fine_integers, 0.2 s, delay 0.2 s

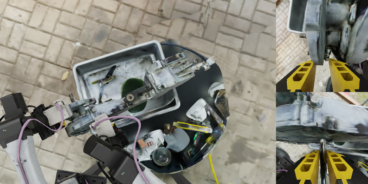R 237 154 223, 49 33 -81, 58 -81 2, 16. L 250 328 228, 26 -31 -91, -79 -61 -2, 29. Camera 241 48 1193, 14 2 -99, 15 -99 0
23651,15400,22253,-26981,-8757,-8900,1553,24984,32804,22750,26199,-12892,5721,2919

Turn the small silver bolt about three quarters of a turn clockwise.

23632,15481,21570,-27107,-8618,-8612,0,25427,33625,22228,26485,-12900,5238,4419
